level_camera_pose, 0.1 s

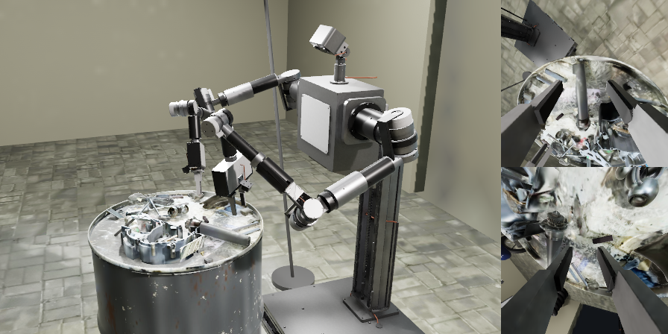R -179 709 1706, 7 92 -39, 2 39 92, 28. L -36 671 1487, 13 99 11, -46 16 -87, 51. Camera 824, 0 34 94, 100 0 0
R455677677507592461502539592028 L491668622513599511454516413051

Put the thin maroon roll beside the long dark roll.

R446686695493598479475518595028 L491668622513599511454516413050
